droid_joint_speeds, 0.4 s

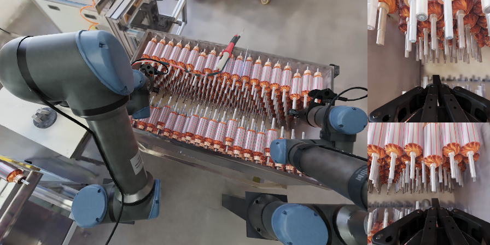R joints -86 -95 -150 1 83 13, 420 -437 138, 45 -9 -89, -21 -98 0, 0. L joints -80 -126 -128 9 89 24, 573 270 27, 41 7 -91, -21 -96 -16, 0. Camera 80 3 862, 34 7 -94, 9 -100 -4

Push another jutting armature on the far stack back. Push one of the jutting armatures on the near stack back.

[-0.03, -0.29, 0.07, 0.22, 0.01, -0.03, 1.00, 0.05, -0.20, 0.23, -0.03, -0.02, 0.05, 1.00]
